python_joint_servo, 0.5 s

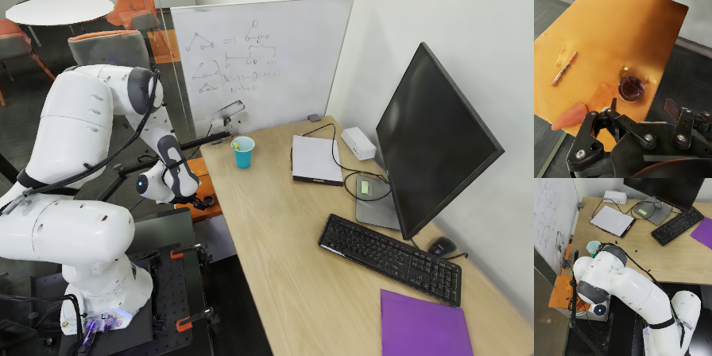R joints 70 58 -3 -119 -137 148 -5, 242 426 -151, 53 27 -80, 48 -88 2, 88. Camera 265 -341 821, 24 62 -74, 95 -31 4
arm.servo_j([1.215, 1.004, -0.045, -2.075, -2.395, 2.588, -0.085])
arm.gripper.move(0.088)

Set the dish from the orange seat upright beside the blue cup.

arm.servo_j([1.247, 1.084, -0.040, -2.019, -2.412, 2.472, -0.052])
